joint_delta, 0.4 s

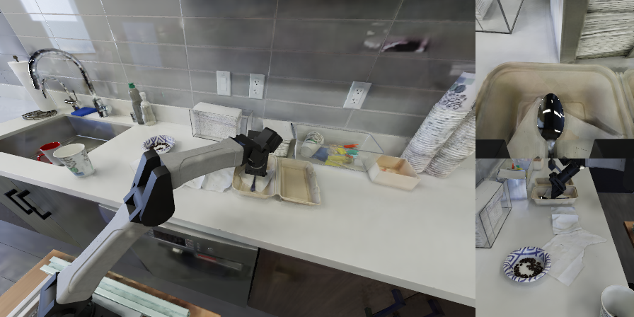R joints -35 145 138 -44 -29 -29, 532 -295 22, 74 8 -67, 9 -100 -2, 24. Camera 22 -369 482, 76 22 -61, 30 -95 3

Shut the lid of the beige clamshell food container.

R498453493503503510497
